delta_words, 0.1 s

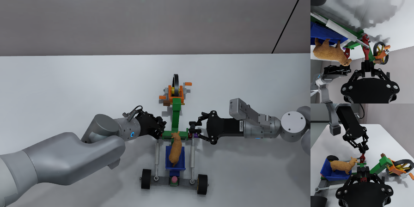R 107 929 382, -96 26 10, 9 -7 99, 13. L 12 927 396, 52 74 43, -68 5 74, 13. Camera 1052, 0 90 44, 100 0 0

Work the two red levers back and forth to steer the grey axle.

R left 1 down 1 away 7 tipnear 5 close 1 L left 2 down 2 near 10 tipaway 6 close 2
